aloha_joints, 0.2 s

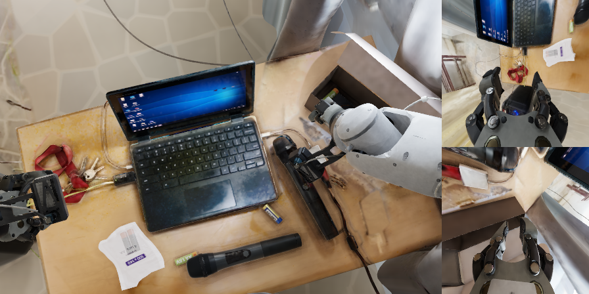R joints -128 37 111 -113 -69 -30 24, 455 -320 134, 45 -1 -89, 77 51 38, 24. L joints -44 -14 36 -116 33 -45 -23, 412 215 276, 32 -53 -79, -93 0 -38, 62. Camera 212 -29 1104, 24 -7 -97, -27 -96 0
[-0.769, -0.242, 0.630, -2.022, 0.577, -0.779, -0.404, 0.51, -2.239, 0.642, 1.939, -1.977, -1.202, -0.516, 0.414, 0.20]

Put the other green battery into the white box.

[-0.769, -0.242, 0.630, -2.022, 0.577, -0.779, -0.404, 0.51, -2.279, 0.712, 2.007, -2.031, -1.028, -0.515, 0.536, 0.21]
